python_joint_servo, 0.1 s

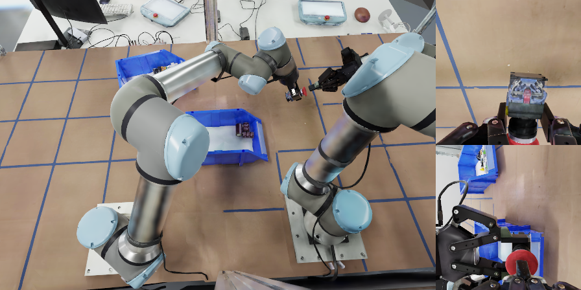R joints 49 -79 104 -67 -49 -59, 471 -369 226, 0 86 -50, 0 -50 -86, 0. L joints -130 -127 -74 -49 68 -133, 470 -319 195, 0 -49 -87, 100 0 0, 38. Camera -127 18 952, 46 -1 -89, -6 -100 -2
right.servo_j([0.862, -1.373, 1.811, -1.170, -0.855, -1.035])
right.gripper.move(0.000)
left.servo_j([-2.261, -2.209, -1.295, -0.851, 1.184, -2.327])
left.gripper.move(0.038)

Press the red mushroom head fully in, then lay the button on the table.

right.servo_j([0.863, -1.375, 1.813, -1.172, -0.854, -1.033])
left.servo_j([-2.263, -2.210, -1.294, -0.850, 1.184, -2.329])
left.gripper.move(0.000)
